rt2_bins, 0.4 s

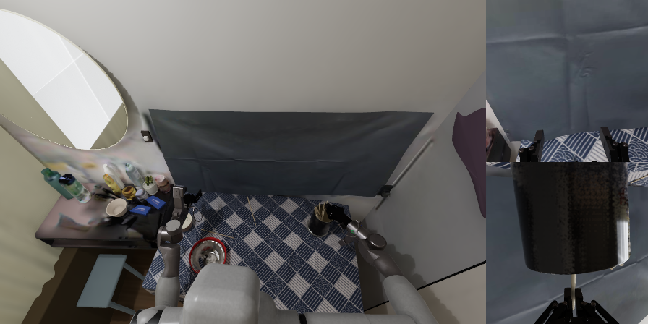R 514 -429 217, 85 50 -18, -49 87 11, 4. L 576 245 244, 96 -11 -26, -11 -99 -1, 70. Camera -54 -62 1183, 66 4 -75, 3 -100 -3

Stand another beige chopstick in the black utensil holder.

0 128 128 122 128 128 128 255 128 128 128 128 128 128 0
